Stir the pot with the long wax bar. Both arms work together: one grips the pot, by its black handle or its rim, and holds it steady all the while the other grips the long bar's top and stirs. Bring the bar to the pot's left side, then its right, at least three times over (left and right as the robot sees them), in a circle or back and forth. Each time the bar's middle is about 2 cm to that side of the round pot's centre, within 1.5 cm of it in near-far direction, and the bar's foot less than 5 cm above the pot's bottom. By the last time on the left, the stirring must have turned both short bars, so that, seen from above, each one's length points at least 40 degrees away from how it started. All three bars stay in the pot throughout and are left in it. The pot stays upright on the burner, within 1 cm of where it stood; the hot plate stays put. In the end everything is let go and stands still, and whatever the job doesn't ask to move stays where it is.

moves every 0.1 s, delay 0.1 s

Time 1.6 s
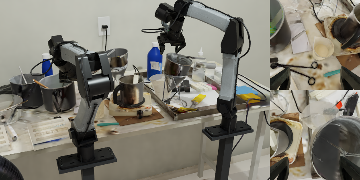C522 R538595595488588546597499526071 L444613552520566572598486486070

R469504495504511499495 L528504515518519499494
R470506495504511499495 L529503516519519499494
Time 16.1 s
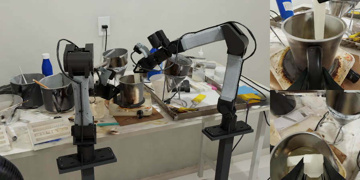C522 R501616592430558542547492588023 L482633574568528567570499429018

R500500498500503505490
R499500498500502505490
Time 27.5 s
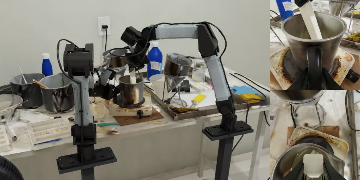C522 R497619599475582552593505537023 L482633574568528567570499429018

R507518502494505491514
R505514501496502493512
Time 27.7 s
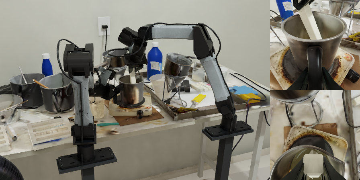C522 R497620600480584550595503532023 L482633574568528567570499429018

R505511499497501494511
R505511498498500494500
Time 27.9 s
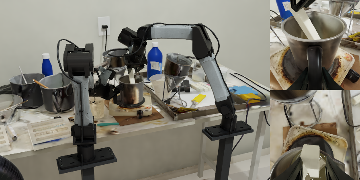C522 R497621601481585550595504531034 L482633574568528567570499429018

R507501497499500496500 L500500500500500500527
R509490497500500498500 L500499500500500500527
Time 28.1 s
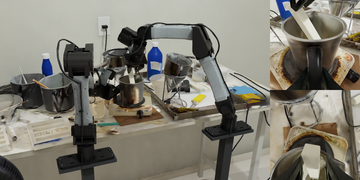C522 R497620601480585550595504531034 L482634574568528567570499429019

R511477496501500501500 L497497498501500500528
R514464495502500504500 L494491497503500501506
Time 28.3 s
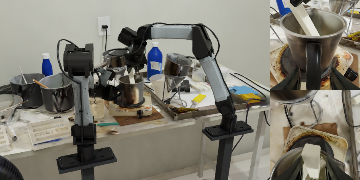C522 R497620601480584550595504531034 L482635573569530566571496429044

R516457494503500506500 L489484492505501501500
R516458493503500505500 L486478489506501502500
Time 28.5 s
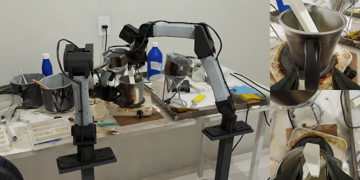C522 R498615600476583551595508531034 L481636572568531566571493430048

R515468494503500503500 L485476488507502502500
R513480495501500501500 L490480489507503502500
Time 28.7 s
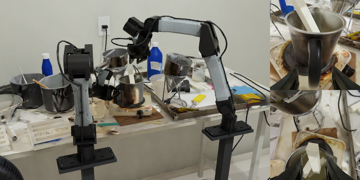C522 R499607600471580553594513531034 L478633571567531567572494431048

R513484495501500500500 L489478487505503502500
R514483494501501501500 L487471484505503502500
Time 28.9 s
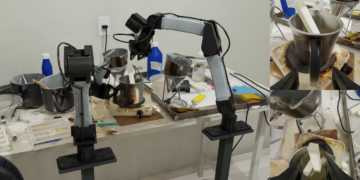C522 R500603599469578554594515532034 L477631569567531567572493431048

R513489495 L490472488507503502500
R511495496 L496475495508504503500
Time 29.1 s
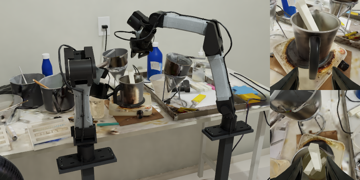C522 R501600599467577555593518532034 L474629566567531568573492432048

R509503497499500496500 L501484500507505503500
R507509498499500494500 L500486503507504503500
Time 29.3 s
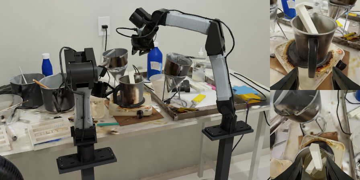C522 R502597599465575556593519531034 L474628564568531567572492431048

R507510498499500494500 L499483505508503503500
R507509498499500494500 L498482506509502503500
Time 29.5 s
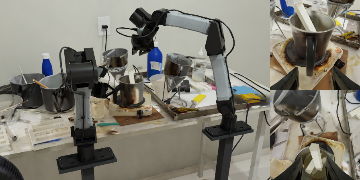C522 R502597598465575556593519531034 L474628564568532566571492430048

R506509498499500494500 L498485505508502502500
R505506498499500495500 L499490503506501502500
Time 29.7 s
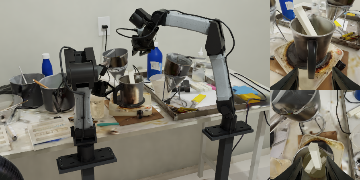C522 R503598598467576555593518531034 L474626565569530566570495429048

R503505499500500497500 L500494502504501501500
R501503500 L500495502503500501500
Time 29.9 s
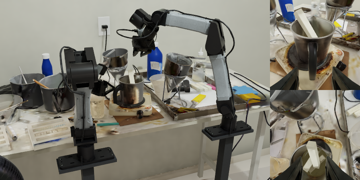C522 R503599598468577555594517531034 L474625565569529566570496429048

R500502501 L500496502
R500501502 L500497501
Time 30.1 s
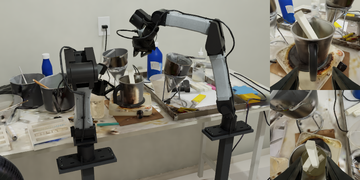C522 R504599598468577555594516531034 L474625565569529566570498428048

R500501502
hold
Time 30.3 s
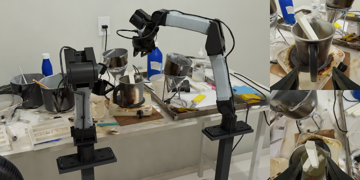C522 R504599598469577555594516531034 L474624565569528567570498428048

hold
hold
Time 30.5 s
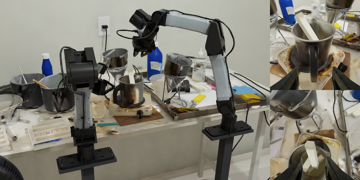C522 R504599598469577555594516531034 L474624565569528567570499428048

hold
hold
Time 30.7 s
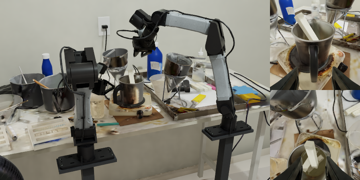C522 R504599598469577555594516531034 L474624565569528567570499428048

hold
hold
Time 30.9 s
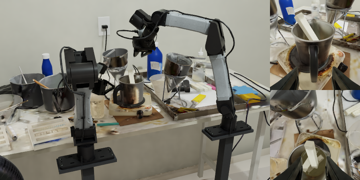C522 R504599598469577555594516531034 L474624565569528567570499428048

hold
hold
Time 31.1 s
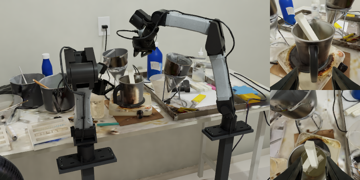C522 R504599598469577555594515531034 L474624565569528567570499428048

hold
hold
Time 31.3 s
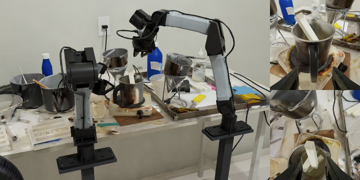C522 R504599598469577555594516531034 L474624565569528567570499428048

hold
hold
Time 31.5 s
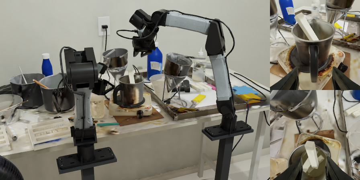C522 R504599598469577555594516531034 L474624565569528567570499429048

hold
hold
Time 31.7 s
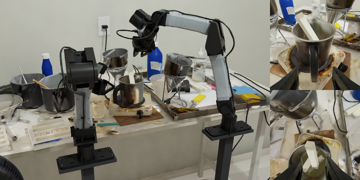C522 R504599598469577555594516531034 L474624565569528567570499429048

done
